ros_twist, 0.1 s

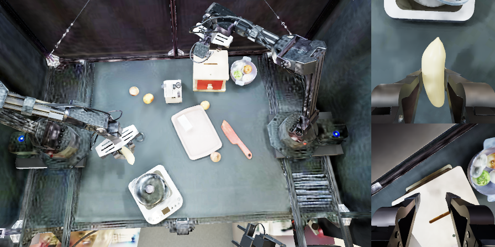R 359 -156 158, 13 -11 -99, -54 -84 2, 38. L -66 196 90, -17 -12 -98, -54 84 -1, 21. Camera -284 -14 951, 36 -1 -93, -5 -100 0

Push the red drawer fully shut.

right_twist: {linear: {x: 0.111, y: -0.004, z: -0.057}, angular: {x: 0.15, y: 0.35, z: 1.38}}
right_gripper: {position: 0.038}
left_twist: {linear: {x: 0.000, y: 0.000, z: 0.000}, angular: {x: 0.00, y: 0.00, z: 0.00}}
left_gripper: {position: 0.011}
